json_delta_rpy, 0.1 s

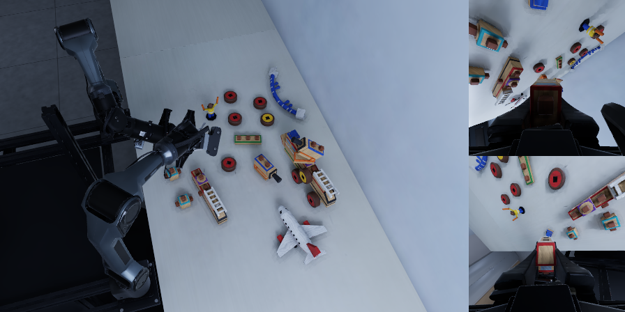R 217 33 198, -1 55 -83, -43 -75 -50, 31. L 206 63 161, 79 -5 -62, 43 76 49, 31. Camera 180 -662 1129, 15 54 -83, 97 -26 0

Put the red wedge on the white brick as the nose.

{"right": {"grip": 0.19}, "left": {"position": {"x": 0.1, "y": -1.1, "z": 1.5}, "grip": 0.20}}
